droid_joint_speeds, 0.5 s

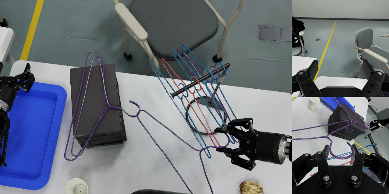R joints 115 -55 -60 103 36 39 -6, 318 -145 350, 15 81 -57, 78 26 58, 55. L joints -8 41 -81 -71 -55 4 6, 484 518 272, 95 9 -29, 9 -100 0, 87. Camera 78 22 1250, 34 6 -94, 16 -99 0

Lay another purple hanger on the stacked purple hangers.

[-0.47, 0.38, 0.31, 0.11, 0.28, -0.28, 0.53, 0.56, 0.00, 0.00, 0.00, 0.00, 0.00, 0.00, 0.00, 0.00]
